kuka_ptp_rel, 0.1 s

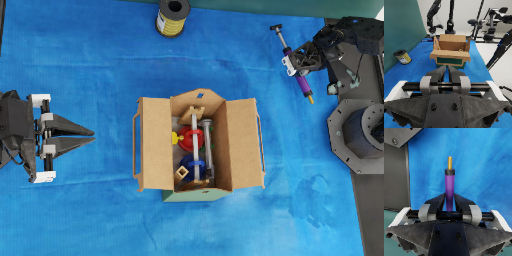R joints -45 -6 50 0 46 -155, 174 -300 55, 0 1 -100, -33 94 1, 21. L joints -58 -40 79 95 62 -128, -50 227 191, 11 -97 -24, -99 -11 0, 1. Camera -249 189 892, 29 -22 -93, -5 -98 21

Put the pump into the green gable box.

R: PTP_REL {A1 -0.94, A2 0.05, A3 -2.03, A4 3.81, A5 2.87, A6 0.23}
R: GRIP(0.0)
L: GRIP(1.9)
